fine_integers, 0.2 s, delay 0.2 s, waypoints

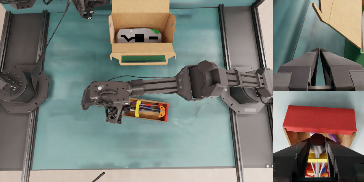R -77 34 36, -13 -41 -90, 99 -14 -8, 18. L 309 115 165, 19 -87 -46, -98 -22 1, 0. Camera -137 12 681, 19 -2 -98, 0 -100 2
-7674,3441,3630,21451,18929,-5596,1805,30910,11507,16455,17428,-13948,10603,0

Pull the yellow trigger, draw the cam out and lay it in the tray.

-7274,3641,3630,21524,18937,-5325,0,30971,11557,16486,17415,-14043,10528,0
